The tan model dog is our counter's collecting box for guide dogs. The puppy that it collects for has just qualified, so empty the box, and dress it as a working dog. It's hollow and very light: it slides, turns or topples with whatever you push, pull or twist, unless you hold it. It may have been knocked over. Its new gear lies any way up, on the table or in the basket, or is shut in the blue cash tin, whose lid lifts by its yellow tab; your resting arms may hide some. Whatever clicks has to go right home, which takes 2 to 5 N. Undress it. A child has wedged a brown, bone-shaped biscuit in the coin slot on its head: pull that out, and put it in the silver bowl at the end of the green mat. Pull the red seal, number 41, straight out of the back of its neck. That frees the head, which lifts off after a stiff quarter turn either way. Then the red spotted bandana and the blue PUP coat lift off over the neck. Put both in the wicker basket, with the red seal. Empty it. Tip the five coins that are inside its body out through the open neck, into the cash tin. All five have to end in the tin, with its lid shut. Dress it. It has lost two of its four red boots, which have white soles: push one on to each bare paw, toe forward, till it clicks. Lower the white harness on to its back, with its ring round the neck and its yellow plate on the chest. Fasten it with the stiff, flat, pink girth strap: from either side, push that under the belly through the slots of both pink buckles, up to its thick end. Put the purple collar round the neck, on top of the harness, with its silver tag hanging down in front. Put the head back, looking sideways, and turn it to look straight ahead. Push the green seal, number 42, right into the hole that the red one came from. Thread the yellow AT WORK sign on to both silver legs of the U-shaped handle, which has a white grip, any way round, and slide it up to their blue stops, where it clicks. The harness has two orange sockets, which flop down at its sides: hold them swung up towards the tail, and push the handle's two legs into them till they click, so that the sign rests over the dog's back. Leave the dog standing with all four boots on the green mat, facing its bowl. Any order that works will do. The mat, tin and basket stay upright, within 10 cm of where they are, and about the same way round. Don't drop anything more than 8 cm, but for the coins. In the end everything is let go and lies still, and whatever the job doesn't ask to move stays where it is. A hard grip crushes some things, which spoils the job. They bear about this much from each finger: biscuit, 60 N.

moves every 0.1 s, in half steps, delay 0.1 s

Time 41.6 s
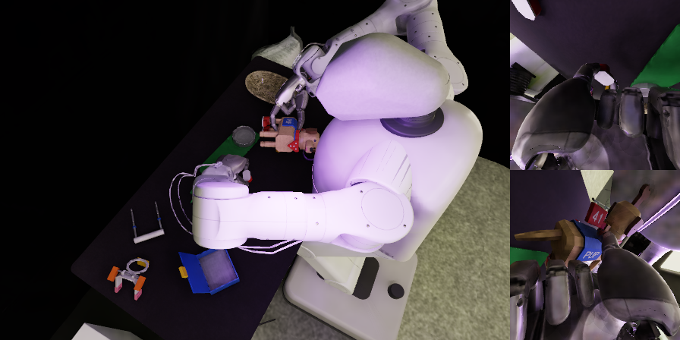C560 R529707414513572432596472490058e617640472 L494742388532593515479492597036e486641307

R485476514528470523490 L506478517497452460490
R485476514527470521490 L508478516496452458490
R487478513527470521490 L508478516493454457490
R487478513528470520490 L508478516490456457490
